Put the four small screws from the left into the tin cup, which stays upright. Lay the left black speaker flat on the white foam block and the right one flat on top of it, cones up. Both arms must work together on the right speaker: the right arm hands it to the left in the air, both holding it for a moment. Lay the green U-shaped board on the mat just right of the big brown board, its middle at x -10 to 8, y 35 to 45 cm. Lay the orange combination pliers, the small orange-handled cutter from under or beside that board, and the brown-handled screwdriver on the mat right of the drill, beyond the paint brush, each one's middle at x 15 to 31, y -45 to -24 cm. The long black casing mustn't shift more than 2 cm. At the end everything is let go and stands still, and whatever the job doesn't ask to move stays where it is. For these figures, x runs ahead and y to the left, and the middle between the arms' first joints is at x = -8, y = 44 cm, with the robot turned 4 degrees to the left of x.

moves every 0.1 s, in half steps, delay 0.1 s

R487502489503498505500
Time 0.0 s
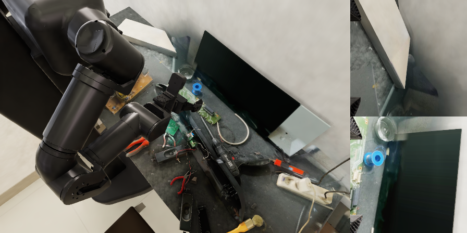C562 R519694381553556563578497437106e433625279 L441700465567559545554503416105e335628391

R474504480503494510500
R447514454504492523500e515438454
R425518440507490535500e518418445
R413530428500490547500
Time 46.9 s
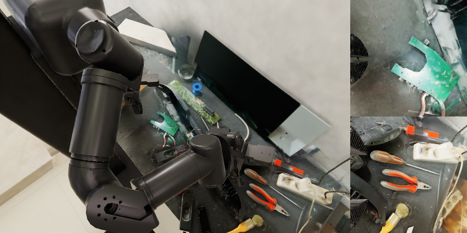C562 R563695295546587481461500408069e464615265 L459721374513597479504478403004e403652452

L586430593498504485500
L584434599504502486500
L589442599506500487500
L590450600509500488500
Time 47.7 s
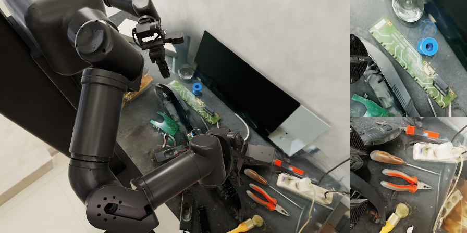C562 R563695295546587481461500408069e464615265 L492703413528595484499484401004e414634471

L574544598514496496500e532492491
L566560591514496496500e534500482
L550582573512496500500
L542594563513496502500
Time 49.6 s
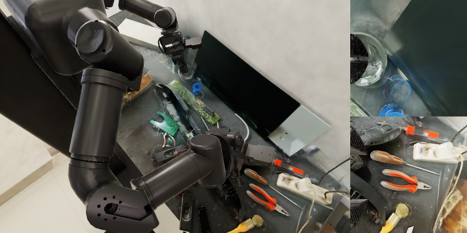C562 R563695295546587481461500408069e464615265 L514732441531595500503499400006e428633463

L499500498500500500508
hold
hold
hold
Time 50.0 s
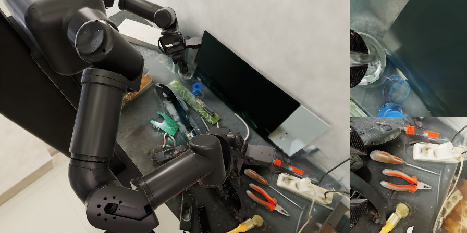C562 R563695295546587481461500408069e464615265 L514732440531595501503500400015e428633464

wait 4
L495484499
L491470496497500499500
L483438482493500500516
L472412472490500499516
L463398452487502498512
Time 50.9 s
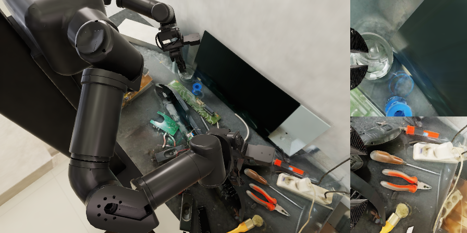C562 R563695295546587481461500408069e464615265 L510723438530595498504497400022e424633467

L450400439487502498500
L437418421487502501500
L426434414486502504500e454528497
L416458406486504508500e457534486
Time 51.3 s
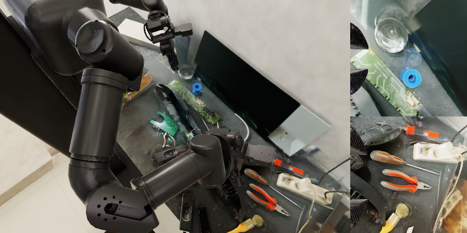C562 R563695295546587481461500408069e464615265 L499705426529595490504488401030e415634471

L411476401486504511500
L409498401487504513500
L404514401488504514500
L401530400489504516500
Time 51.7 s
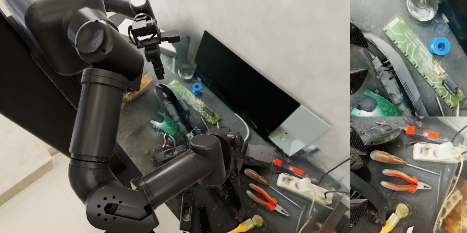C562 R563695295546587481461500408069e464615265 L481702407521596481503480402030e407640468

L402538402491502517500
L403546407494500517500e474528471
L404548406496500516500e477526469
L403552411502500515500
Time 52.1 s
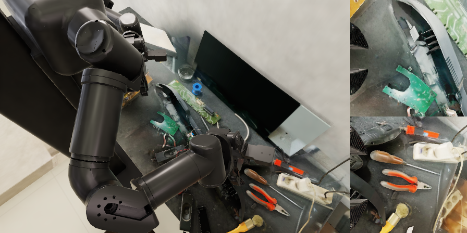C562 R563695295546587481461500408069e464615265 L462710388510597476506475403030e401647461

L399554409503498517500
L397556408507498517500
L399560416515498517500
L407558422520500514500e492530428
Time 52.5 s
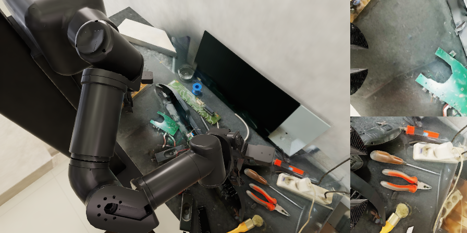C562 R563695295546587481461500408069e464615265 L444722372500598482511482402030e396654450

L415556432523500512500e504524432
L440542454520500507500
L458528469514502504500
L486516492509502499500
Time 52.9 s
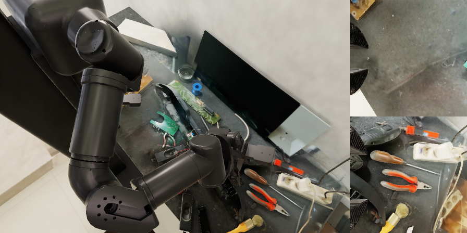C562 R563695295546587481461500408069e464615265 L429731360493600496513497401030e397658439

L496506500
hold
L504500502
hold
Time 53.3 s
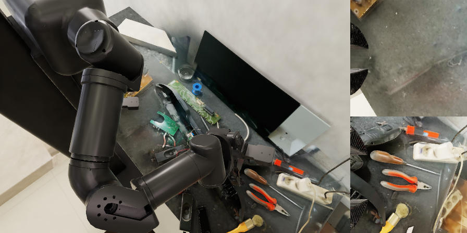C562 R563695295546587481461500408069e464615265 L428733360493600499512500401030e400657439

L503504501500500500485
L500510500500500500485
L499518503500500500489
L499524503
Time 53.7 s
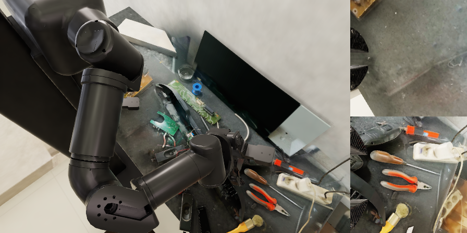C562 R563695295546587481461500408069e464615265 L428734360493600499512500401018e400657439

L498522501
L498518501
L499510498
L499506498
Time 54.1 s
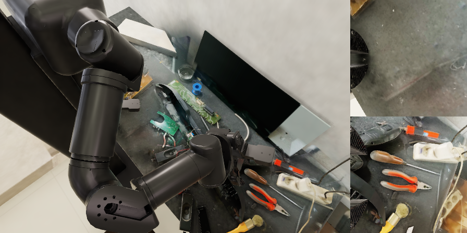C562 R563695295546587481461500408069e464615265 L427738361493600499512500401016e400658438

L499504498e509498504
L499504498e510498506
L498504501
L498504501
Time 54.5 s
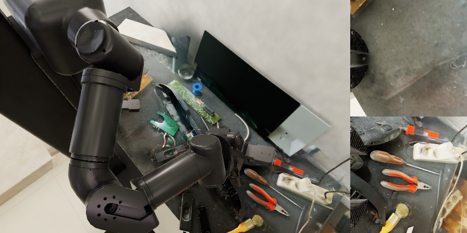C562 R563695295546587481461500408069e464615265 L427738360493600499512500401016e402657439

L498504501
L498504501
L498504501
L498504501
L498504501
L498504501
L498504501
L498504501
L498504501
L498504501500500500495
L498502501500500500495
L498502501500500500495
L499502503500500500495
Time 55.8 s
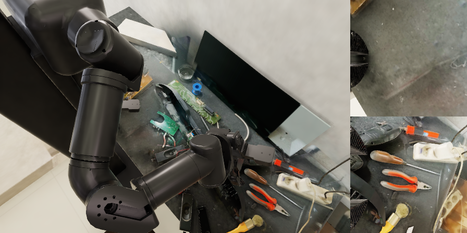C562 R563695295546587481461500408069e464615265 L427738360493600499512500401013e402657439

L499502503500500500495
L501502502500500500495
L501502502500500500495
hold
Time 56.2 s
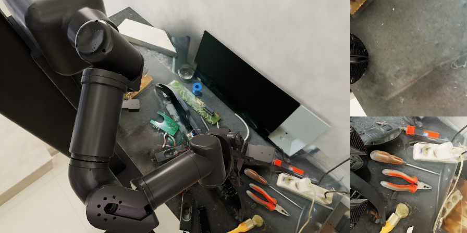C562 R563695295546587481461500408069e464615265 L427738360493600499512500401004e402657439

hold
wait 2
L500502500499500498508
hold
hold
